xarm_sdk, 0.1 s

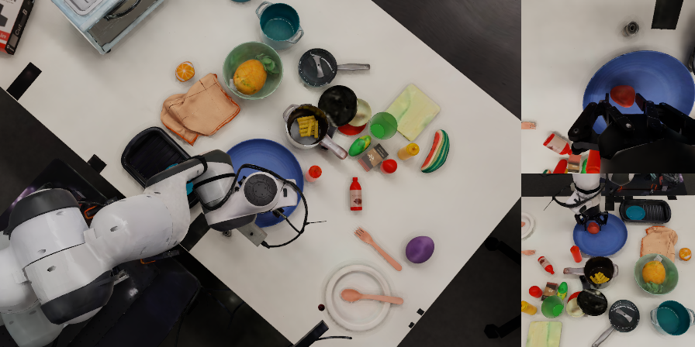R 488 -241 36, 1 0 -100, 1 100 0, 62. Camera 415 -299 1410, 9 8 -99, 66 -75 0
arm.set_servo_cartesian([488.1, -241.3, 35.7, -180.0, 0.3, 179.6])
arm.set_gripper_position(605)

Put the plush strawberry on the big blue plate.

arm.set_servo_cartesian([487.5, -240.2, 52.6, -179.9, 0.3, 179.6])
arm.set_gripper_position(740)
